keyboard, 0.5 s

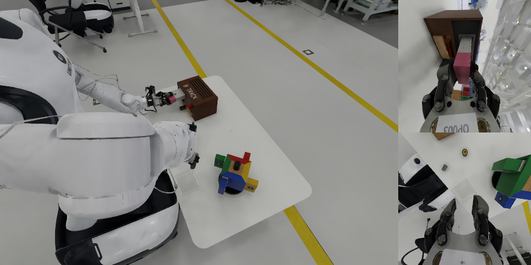R -46 678 390, 7 95 30, 98 0 -21, 38. L -167 769 880, 92 10 39, 9 -100 4, 28. Camera 865, 0 78 62, 100 0 0

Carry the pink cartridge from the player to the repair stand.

R> x1 L> a11 s6 x16
